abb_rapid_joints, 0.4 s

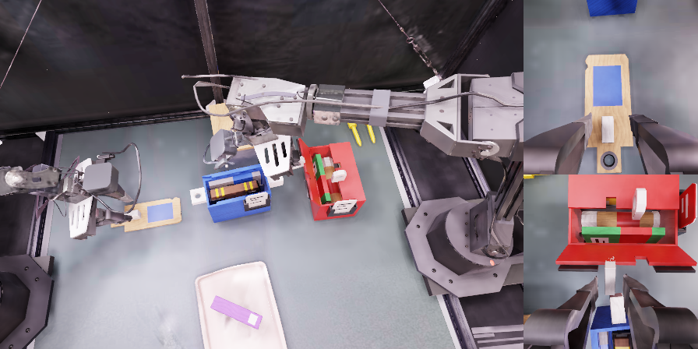R joints -23 21 -9 -10 99 -22, 185 -141 153, 0 -38 -92, -100 0 0, 22. L joints 45 -13 57 -43 27 77, 160 212 68, 2 -52 -85, -100 -2 -1, 32. Camera -122 -38 732, 43 -6 -90, -14 -99 0
T_ROB_R: MoveAbsJ [-22.8,21.1,-9.3,-10.0,99.0,-22.2], vmax, fine, tool0;
T_ROB_R: g_MoveTo 21.8;
T_ROB_L: MoveAbsJ [44.7,-13.4,56.7,-42.6,27.1,76.7], vmax, fine, tool0;
T_ROB_L: g_MoveTo 32.4;

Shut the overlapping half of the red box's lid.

T_ROB_L: MoveAbsJ [46.5,-12.9,57.5,-43.0,27.1,77.6], vmax, fine, tool0;
T_ROB_L: g_MoveTo 32.8;
